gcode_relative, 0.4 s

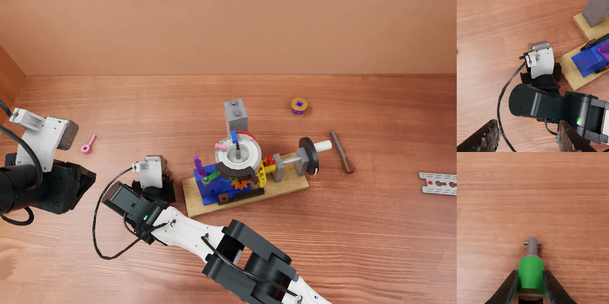R 406 255 12, 89 5 -45, 5 -100 -1, 16. L 257 296 310, 55 -14 -82, -24 -97 0, 42. Camera 54 8 754, 49 8 -87, 5 -100 -6

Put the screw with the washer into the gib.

T1 G91 G1 X0.3 Y0.2 Z1.8 A0.0 B0.2 C-0.1 S0.0
T2 G91 G1 X0.0 Y0.0 Z0.0 A0.0 B0.0 C0.0 S43.2
